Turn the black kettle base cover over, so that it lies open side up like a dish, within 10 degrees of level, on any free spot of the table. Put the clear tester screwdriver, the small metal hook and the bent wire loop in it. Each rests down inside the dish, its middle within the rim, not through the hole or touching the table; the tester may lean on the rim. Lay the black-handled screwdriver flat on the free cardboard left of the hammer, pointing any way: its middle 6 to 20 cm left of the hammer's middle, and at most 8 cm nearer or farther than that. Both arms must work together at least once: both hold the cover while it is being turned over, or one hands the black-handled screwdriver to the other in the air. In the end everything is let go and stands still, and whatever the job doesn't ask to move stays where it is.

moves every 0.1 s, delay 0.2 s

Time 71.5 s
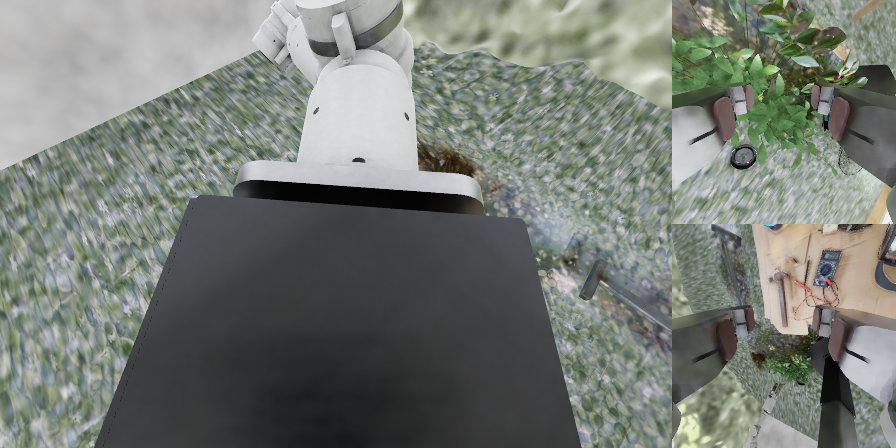C562 R624603147534591524425542449101e509473115 L545751397519593468477473407101e477584420 E595562

R500490500 L447501531506498503500e462494484
R500491500 L448502530506498503500
R501491499 L446503529507499504500
R501492499 L446504528507500504500
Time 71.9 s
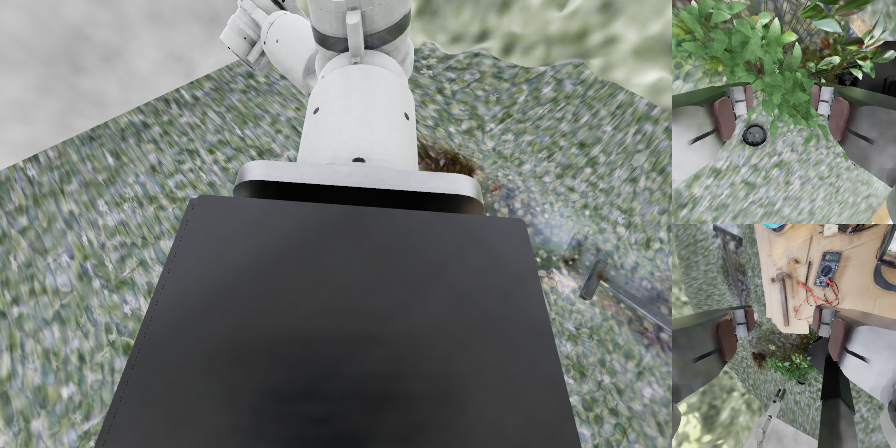C562 R623599147534591524425542449101e507472116 L526751409516596476480480404101e464580416 E595562

R500493500 L444504527506500504500e472499482
R500494500 L445505527506499504500e472503480
R500495500 L447506526506499504500
R500495500 L446505526506499505500
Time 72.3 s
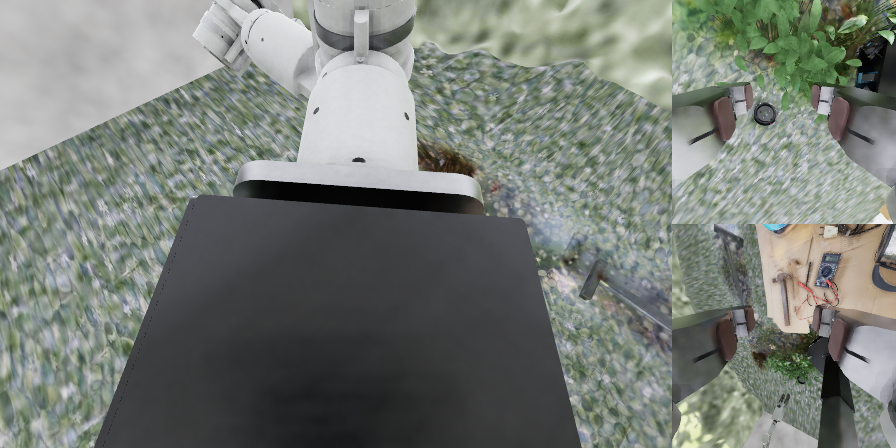C562 R624596147534591524425542449101e507472117 L502753421510598486481488403101e454576411 E595562

R500496500 L445505526506499505500
R500497500 L449505523505500504500e481505482
R500497500 L452504522505500504500e481508481
R500498500 L468503515504499502500
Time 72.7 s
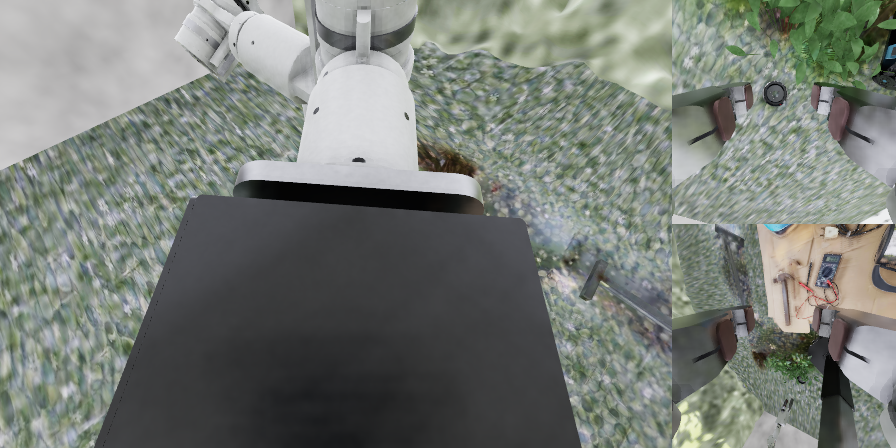C562 R623595146534591524425542449101e506472117 L476756434503600496481497402101e447576405 E595562

L481502509502499501500
L491501504
hold
hold
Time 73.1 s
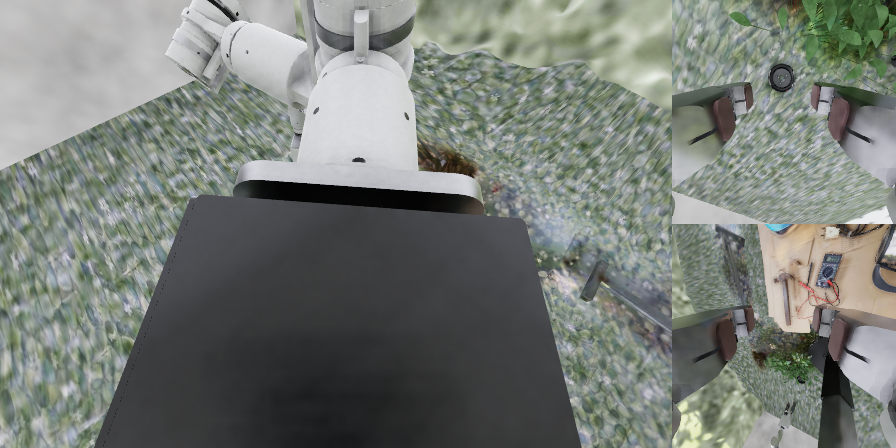C562 R624594147534591524425542449101e506472117 L467757439501600500482500402101e443578401 E595562

hold
R500506500e501507500 L500507500e500506500
R500513500e501514500 L500514500e500513500
R500518500e501518500 L500518500e499517500
R500518500e501518500 L500518500e499517499
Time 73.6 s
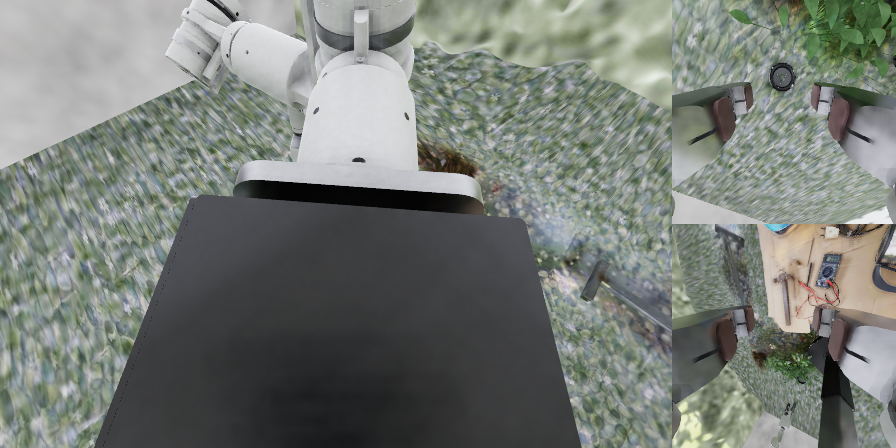C562 R624595146535591524425542449101e506472117 L466758439500600500482500402101e443579401 E595562

R500517500e501518500 L500517500e499517499
R500517500e501518500 L500517500e500517500
R500518500e501518500 L500518500e500517500
R500518500e501518500 L500518500e500517500
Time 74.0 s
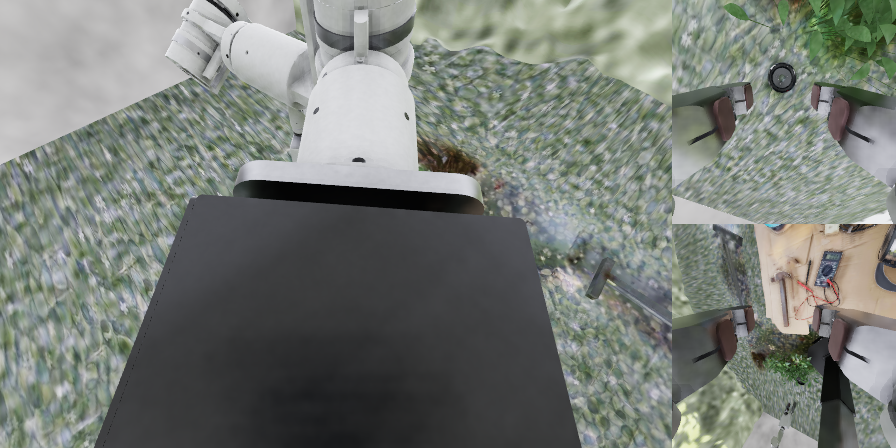C561 R624590146535591524425542449101e506468117 L468753439501600500482500402101e444574401 E595562

R500518500e501518500 L500518500e500517500
R500518500e501518500 L500518500e500517500
R500518500e501518500 L500517500e499517500
R500517500e501518500 L500517500e499517499
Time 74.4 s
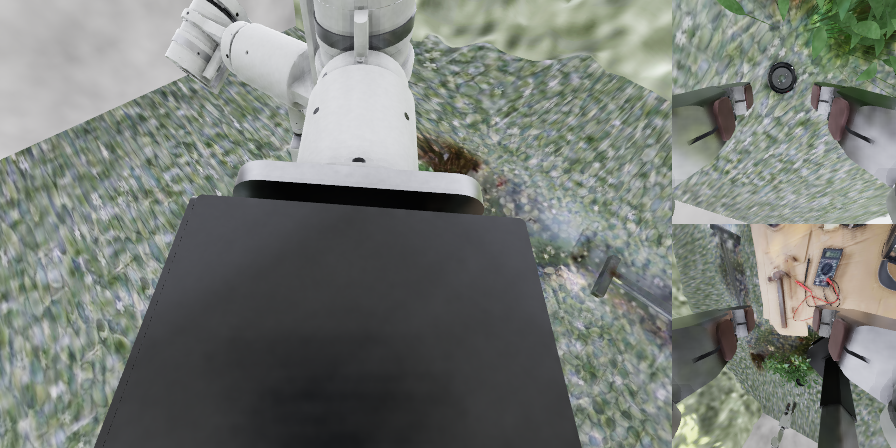C562 R630592144534591524425542449101e512470115 L472755436501600500483500402101e449576398 E595562

R500517500e501517500 L501518500e500518500
R500518500e501517500 L500518500e500517500
R500518500e501518500 L500518500e500517500
R500518500e501518500 L500518500e499517500
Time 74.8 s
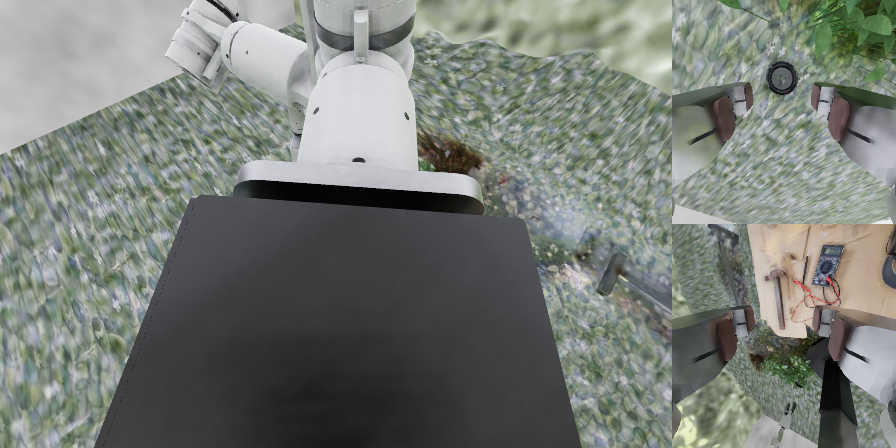C562 R623593144534591524425542449101e505470115 L466756436501600500483500402101e442577398 E595562

R500517500e501518500 L500517500e499517500
R500517500e500518500 L500517500e499517500
R500518500e501518500 L500518500e500518500
R500518500e501518500 L500518500e500518500
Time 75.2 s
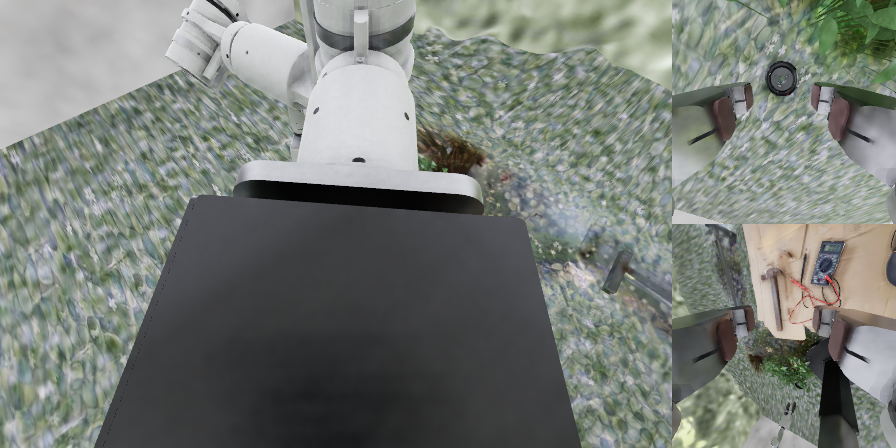C562 R627594143535591524425542449101e509472114 L470757436501600500482500402101e447578398 E595562

R500518500e501518500 L500518500e500517500
R500518500e501518500 L500518500e500517500
R500517501e501518500 L500517500e499517500
R500517500e501518500 L500517500e499517499
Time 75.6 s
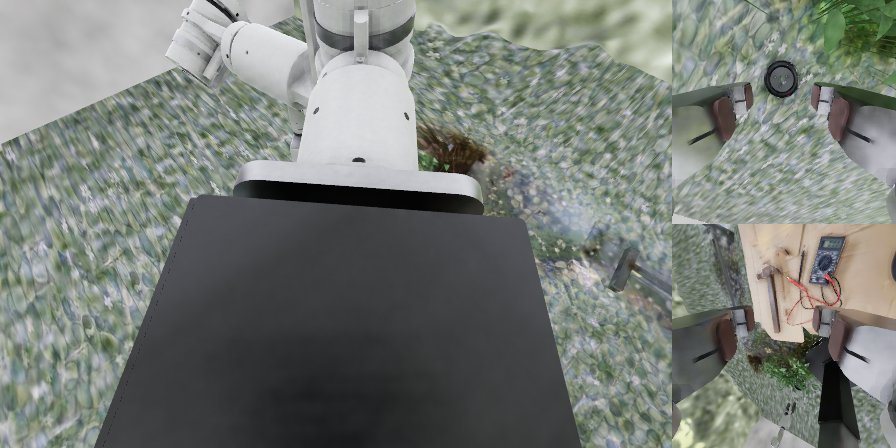C562 R627592142535591524425542449101e509469113 L470755435501600500482500402101e446575397 E595562

R500518500e501518500 L500518500e500518500
R500518500e501518500 L500518500e500517500
R500517500e501518500 L500518500e500517500
R500517500e501518500 L500518500e500517500
